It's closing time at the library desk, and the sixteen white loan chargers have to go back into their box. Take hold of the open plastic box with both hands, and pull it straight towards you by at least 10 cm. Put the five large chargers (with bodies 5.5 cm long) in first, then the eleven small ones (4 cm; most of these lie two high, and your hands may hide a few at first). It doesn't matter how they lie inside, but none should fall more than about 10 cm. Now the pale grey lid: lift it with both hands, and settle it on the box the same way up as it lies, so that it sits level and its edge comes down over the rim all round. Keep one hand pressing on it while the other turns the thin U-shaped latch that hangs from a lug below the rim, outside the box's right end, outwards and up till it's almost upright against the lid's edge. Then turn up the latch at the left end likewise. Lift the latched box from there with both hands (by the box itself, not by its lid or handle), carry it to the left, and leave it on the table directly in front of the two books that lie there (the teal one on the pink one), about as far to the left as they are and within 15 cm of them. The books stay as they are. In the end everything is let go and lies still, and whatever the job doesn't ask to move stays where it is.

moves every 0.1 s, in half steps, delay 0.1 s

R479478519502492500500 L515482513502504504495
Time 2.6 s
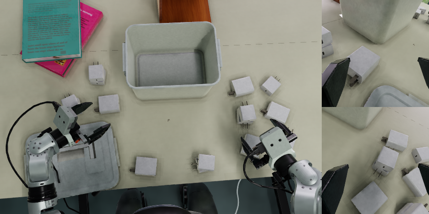C574 R561698294468553578585480549082e577688219 L461709307577528558563479425082e434700235

R456456540502486498500 L529462525502508508495
R437438555504472500492 L542444532503516514493
R433438553502464502492 L547438530503518518500
R433442553504458504491 L549438525503522520494
R431446551504456506495 L551438521505524522500
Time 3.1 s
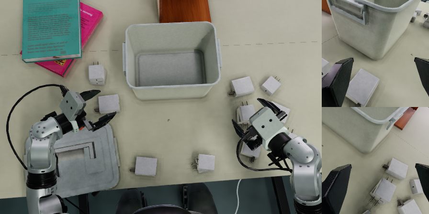C574 R551686304455549575574474562074e582683235 L468698313579532551557488419073e433695245

R438460543502462508493 L549442517505526522493
R446470535500468506495 L547446516503526522495
R467486520500480504500 L527468511501514514500
R465490522498478500495 L529474512499514514495
R457488526498472500495 L537468512501518518495
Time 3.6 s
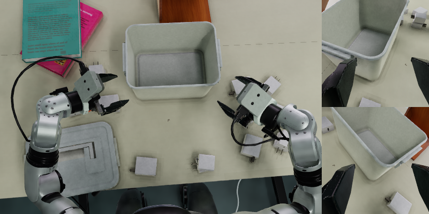C574 R540678313437546563559475577066e581676249 L479686316583540539543499410065e433685258

R450494534496464492493 L545466514501524522493
R452508530493462488495 L541482512497522522500
R471516519491474488500 L524498509495512516500
R477518515493474484495 L524498509497514518500
R479516513495472482495 L524498509497516520500
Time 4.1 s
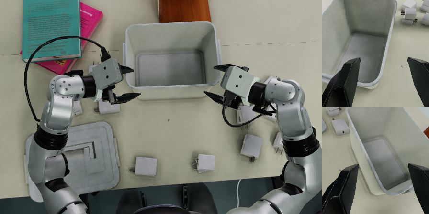C574 R529678319426551543536476590057e576670262 L488681317582552525527503404057e439675267

R479504513499476486500 L522494509499514516500
R488510509499480484495 L514502509497510516492
R488504507499478484500 L516500507499510516492
R486500509501476486500 L516496509501512516495
R492500508503484490500 L510498508501508512500
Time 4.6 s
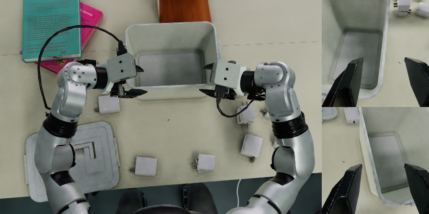C574 R525680321426561529518476595050e570668269 L492681318578561515516503401050e443670272

R494500508503484488500 L508498508501508512495
R492496506505480488500e479470519 L510498506501510514500e516464509
R488494507505476486500e471466523 L514498507501512516500e521460511
R492498504501480490500 L512500503497510512500
R492494504502488494500 L508500502500504506500
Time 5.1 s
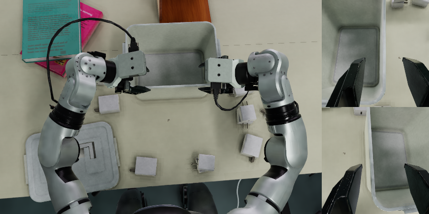C574 R524683322429569518501476597050e565664273 L495682319571570507507504400045e447664274

R496490502504496498500 L502494502
R496486502 L502490502
R494484500 L502490502
R494484502 L502488502
R494484502 L502490502
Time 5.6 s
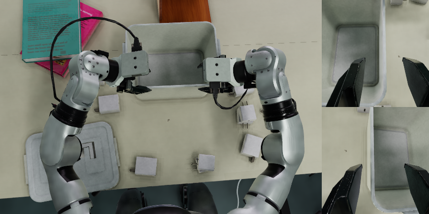C574 R524683322431570515497476597050e563663275 L495683319570571506505503400045e449663275

R496488500 L500494502
R498494500
hold
hold
hold
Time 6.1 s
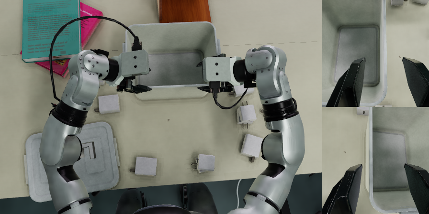C574 R523682322430570516497475597050e563663275 L496682319570571507506504400045e449663275

hold
R500522496492500500500 L502522496
R502544492484500499500 L502544494500502500500
R502560492484500499500 L504556492
R502562494490500497500 L502554496
R500558496496500498483 L502550498502502500487
R500556498500500500483 L502550500502500500487
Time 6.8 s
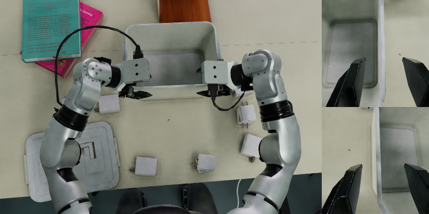C574 R523691322430571512498482598046e563666275 L496691318570571506505503400042e447668274

R498538496500498500460 L502534500502500502461
R498520498502496500466e504496498 L502520498500500502467
R498506498500498498481e504488500 L500508500500502502482
R502506500 L500508498
R500506500 L500508498
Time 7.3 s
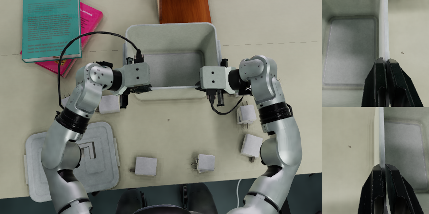C574 R523696321430571511497482598005e564667274 L496696318570571506504504400003e446671273

R500506500 L500508498e494494498
R503506490 L503508486e486496493
R503504478498500500496 L503506474
R506504454492500500496 L506506452
R507504434488500499497 L509506432
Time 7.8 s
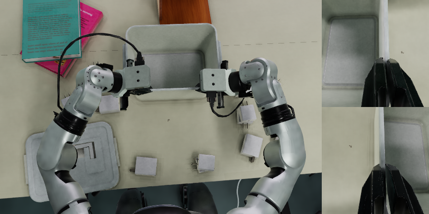C574 R523696319430571512497481598004e566667272 L496696316570571508504507400003e444671272

R504502418486498499497 L510504416
R504504412484498499498 L509504410494500500497
R501502434488498499498 L508504430
R503500434488500499498e530480463 L505504432
R504500430488500501498 L506504428
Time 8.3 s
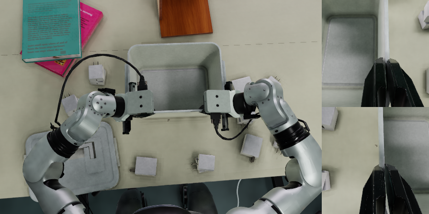C574 R525696304431572507497488599003e576666263 L498696302570571508505507400003e437673266

R502500430486498501498 L506502428
R501500444488498501498 L503504440
R500500468492500502498 L502504466
R499500484 L501504482
R498500494496502504533 L498504492496500498533
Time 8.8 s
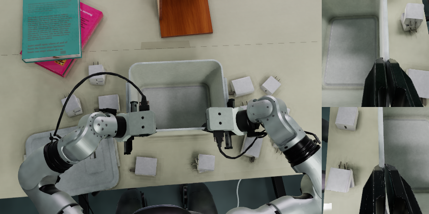C574 R526696294431573502497494600003e580662256 L499696291570571507504506400002e434675263

R498500496496502504533 L500504494496500498533
R500496496498500502524 L500498498498500498524
R500492496498500500506 L500492502500500498505
R500472502 L498480500
R502450508498502502500 L496470500
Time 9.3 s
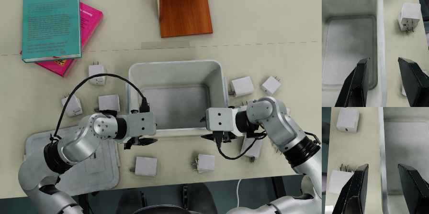C574 R526695293431572502497494600035e580661256 L499696289570571505504504400034e434675263

R503436524498508506500 L496466500
R504434540496514508500 L496468500
R504446540496512508500 L496474500
R512462547498516508500 L492474492500502494500
R519476555498520506500 L489470485500506492500
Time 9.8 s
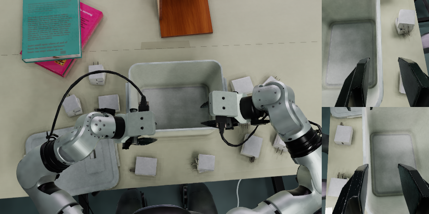C574 R525682299427569505502494600035e578659260 L499690288570571505503504400034e434672264

R525482563500522506500 L489466479503510490500
R533490566502524504500 L491466476502512492500
R541502560502524500505 L489482473500512494500
R545508556504524498505 L489498471500510496500
R549516551504524496507 L489508471500510496508
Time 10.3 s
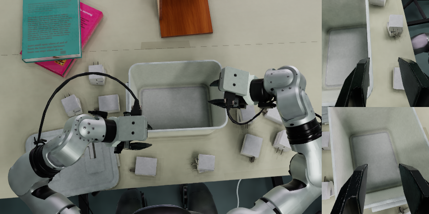C574 R530680312427566518518493598038e575659264 L496685284573568501497504400034e431670261

R552520547504522494505 L489510471500512498508
R554526539503520490507 L491514476500510500509
R556532535501520488505 L493518480500508502505
R561534527499520488507 L495522484500506502507
R561536523499520486505 L493524486500504502505
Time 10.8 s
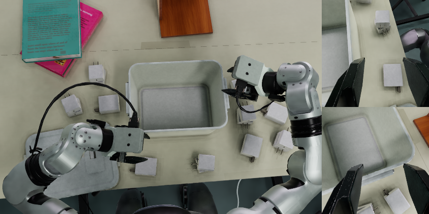C574 R540683320434569530531489594047e574660265 L494688278573568494490503401046e428672257

R563538517497518486507 L493528488500502504506
R563538513495518484505 L493530490
R566540507493518484507 L495532490500502504506
R564542501493516482505 L494532492500500506505
R564542497491514482507 L496532494502500506507
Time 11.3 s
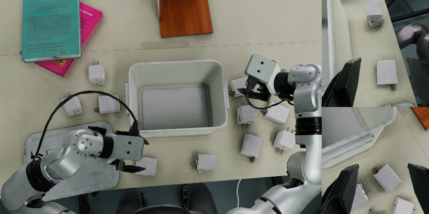C574 R554692324447577537543487589059e575661265 L493695274571570491486501401056e427675253

R566540495489514481505 L496534494502498506505
R565540489487514481507 L496536494502498504507
R561542485487512481505 L494536494502498504505
R561540479485512481506 L494536496500498504500
R565542475483514481500 L496534496502498504500
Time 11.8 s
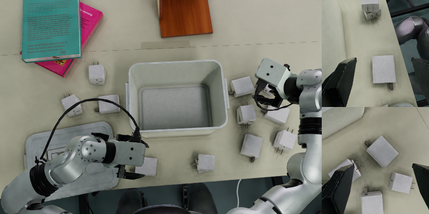C574 R566700323461585536550487586069e575662265 L492702272569572491487501401066e426677251

R564540469481512481500 L498536496502496504500
R562540465479512481500 L498536496
R543528474485508485500 L498524498
R537524474485508487500 L498522500
R536524470485506487500 L498522500
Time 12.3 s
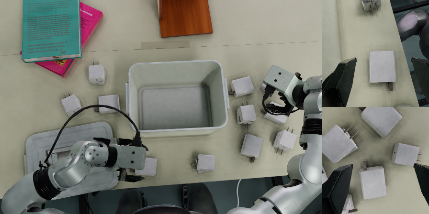C574 R576706319474592529554490583071e575663265 L492708271567573493488501401066e425679248

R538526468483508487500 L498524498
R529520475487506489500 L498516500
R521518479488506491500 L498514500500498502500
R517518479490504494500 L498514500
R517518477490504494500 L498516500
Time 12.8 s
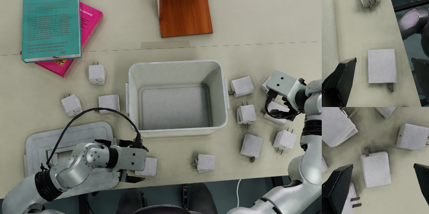C574 R581710315480595523556492582071e575663264 L492711271567574493488502401066e425680247

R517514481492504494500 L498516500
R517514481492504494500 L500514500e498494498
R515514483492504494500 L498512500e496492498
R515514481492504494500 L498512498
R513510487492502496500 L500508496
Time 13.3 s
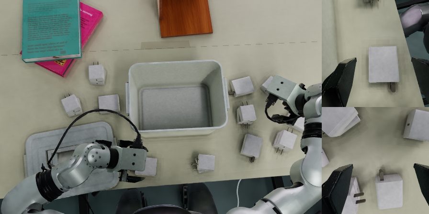C574 R583713312484597518557494582071e576663263 L492713271566575494489502401066e425680247

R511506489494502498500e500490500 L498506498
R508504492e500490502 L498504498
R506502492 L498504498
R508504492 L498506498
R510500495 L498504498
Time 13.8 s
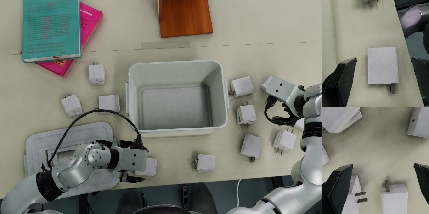C574 R583714311485597516557495582071e576663263 L492714271567574494488502401066e425680247

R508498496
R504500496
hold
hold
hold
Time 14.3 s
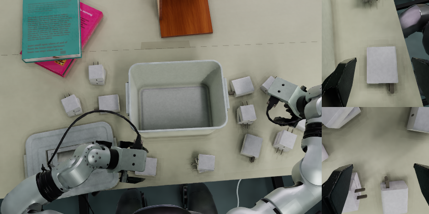C574 R584714310486598516558495581071e576663263 L492714271567574494489501401066e425680247

hold
R497520510502500500500
R495540520
R501546524506508494500
R511540521509518488500
R533506514507528484500
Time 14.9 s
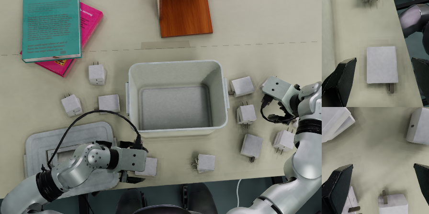C574 R582719313485597518558494581071e574665266 L492714271567574494489501401066e425680247

R545476512503534484500
R556464501499530486500
R565470485495526488500
R562482469494518492500
R558486465496512494500
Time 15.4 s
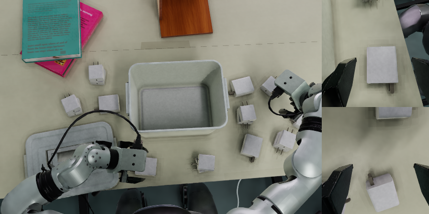C574 R591715315499597523572485567071e573664267 L492714271567574494489501401066e425680247

R548494458498504496500
R544502454
R536508458
R524514467502496500500
R515536481
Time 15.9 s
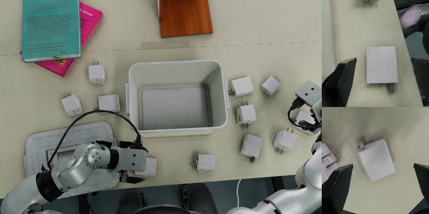C574 R604713305504598521576483563071e577663261 L492714271567574494489501401066e425680247

R504552494
R496564506
R506562500
R510540499500502498463
R516518491500504496463
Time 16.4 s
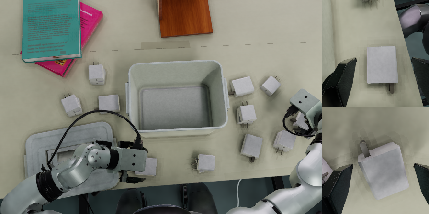C574 R603724305502597523575484564065e577668261 L492714271567574494489501401066e425680247

R512504491498502496476
R504504492498500498480
R494488502498496500480
R481472511500492502480
R479472515502492502490
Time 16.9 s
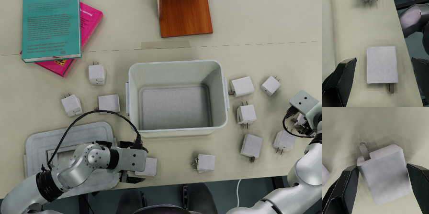C574 R604725305503597523575483564055e576669262 L492714271567574494489501401066e425680247

R479486511500492502490
R482496507500494502490
R486494509500494502490
R486496509
R488496509502496500490
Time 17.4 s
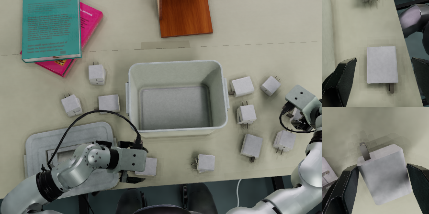C574 R599721308499597525571483568055e577666261 L492714271567574494489501401066e425680247

R490498505502496500490
R492498506
hold
hold
hold
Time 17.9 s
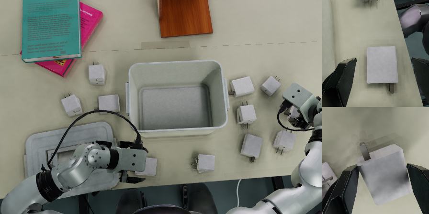C574 R598720309498597526570483570055e577666262 L492714271567574494489501401066e425680247

hold
R481494513504494504490
R461490526506488506490
R444484535507484510490
R438480537509482512490
R442478533509486514490
R440474533509486514490
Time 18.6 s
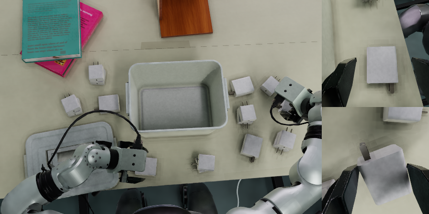C574 R590718315491595530565483574055e576665263 L492714271567574494489501401066e425680247

R438470533509486516490
R438468531507488516490
R432460531509488520490
R426452532509486522490
R412436532511486529490
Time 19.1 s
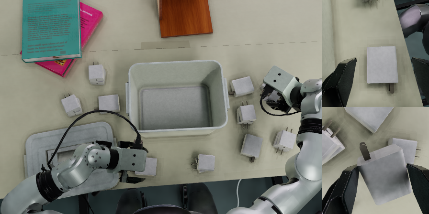C574 R577711322477591534560486579055e574664266 L492714271567574494489501401066e425680247

R400424531510484533490
R399414521506486534490
R395408517506484534490
R392410503502484534490
R390414492500482532490
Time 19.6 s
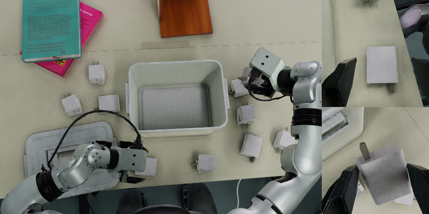C574 R557695328453580537554494584055e571659269 L492714271567574494489501401066e425680247

R405432485497482524490
R419450482497484518490
R427472476495482510490
R427480470496480508490
R432494468496480502490
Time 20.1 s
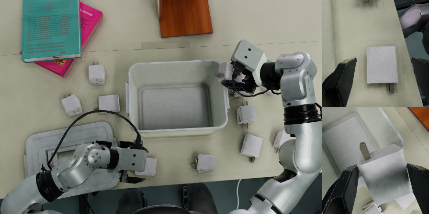C574 R540684325439574529546503589055e569657270 L492714271567574494489501401066e425680247

R432508466494478500490
R438522467494476496490
R446534467494478494490
R452544468494480492490
R453546470494480492490
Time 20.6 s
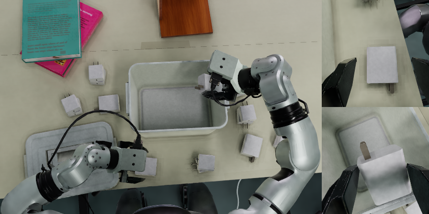C574 R528689319438577516532506594055e568658271 L492714271567574494489501401066e425680247

R457548474496480492490
R461552478498482492490
R477532487500488494490
R477528489500488496490
R478528491502490496490
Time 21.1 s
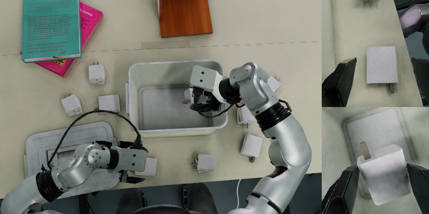C574 R522699314442581506523509597055e566662273 L492714271567574494489501401066e425680247

R476532491502490496490
R482518493502492496490
R484512495502494498490
R484512495
R484514495
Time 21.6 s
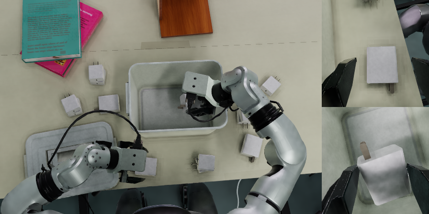C574 R519705313444583504519508598055e564664274 L492714271567574494489501401066e425680247

R484512495502494500490
R484510497
R484510497
R486512497
R490506497
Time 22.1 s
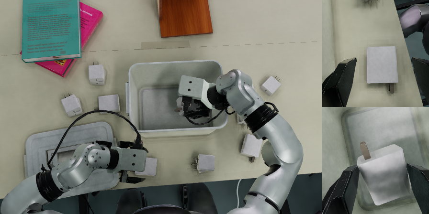C574 R517709312445583503518508598055e563666274 L492714271567574494489501401066e425680247

R490500499
R490496499
R492496500
R492496500
R492494500
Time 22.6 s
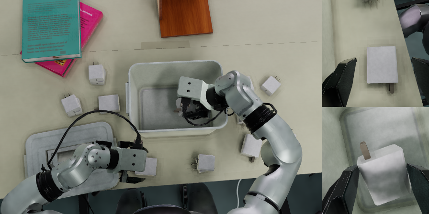C574 R516710312445583503517508598055e563667274 L492714271567574494489501401066e425680247

R494494500
R494496500
R496496500
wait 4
R500500500500500500514 L500528502500502500500
R500500500500500500510 L502554504500504500500
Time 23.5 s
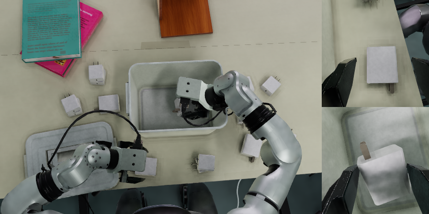C574 R516709312444583503516507598055e563667274 L492714271567574493489501401066e425681247

R488482501500508502506 L504570506500504502495
R476464501500516506500 L508570502502504502495
R482450503499530512500 L506546500502502502469
R498448506499538516500 L502522500502500502471
R515450511501542518500 L500504502502500500484
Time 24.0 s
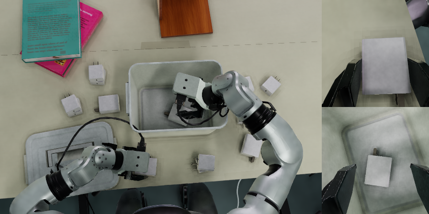C574 R513703313442581511528506596064e564666274 L493726271567574492487501401049e427686246

R522458509501542518500 L500504500500500500487
R527458511503542518500 L500482500500500500487
R531458514505540520500 L498462500500500500487
R539460514509540520500 L500434496500504498490
R543462514511540519500 L506416492502508496490
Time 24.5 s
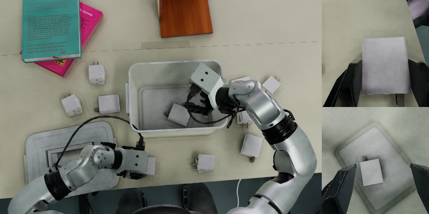C574 R520694316440572534556508582064e571666268 L492723272566575493488501401048e427684246

R541464514513536519500 L506410494502508494490
R541468514513534517500e520524469 L506408494502508494490
R535474514511526515500e513522477 L504426496502506494490
R537476512511524513500 L506426502502504492490
R546480510511526511500 L505424510503502490490
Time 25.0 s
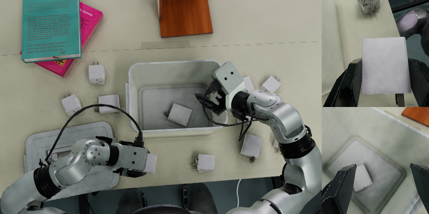C574 R529689319444562555574509566064e576671261 L493706271568573492483504401048e426677250

R542484508511526511500 L505424514503502490490
R544484510513526511500 L507428526500498492490
R552486511516528509500 L508428538501494490490
R544490506514522507500 L508444534500494492490
R548492504516524507500 L508456540498490492490
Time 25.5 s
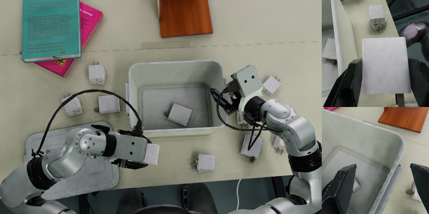C574 R539687321453553570586510551064e580675253 L495691276571570494483508402048e427672256

R558496503518526507500 L511458551500486492490
R566504497518530505504 L513466561500482494490
R566504495520532503505 L511480561500482498490
R563512485518530501500 L509492565502480500490
R559520479516528499500 L511498565502480502490
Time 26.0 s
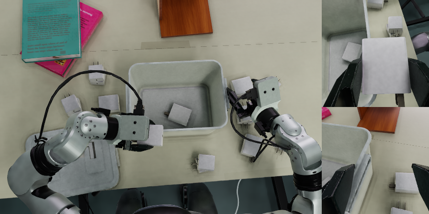C574 R552689319466544583594510533067e581681243 L498685286574567500493508401048e432670262

R552526471512528497500 L511506563502478504490
R546528466508526494500 L511510563502478506490
R536532460506526494500 L509516559502480508490
R532536456504524494500 L511518559504480508490
R523538451500524494500 L511524555503482510490
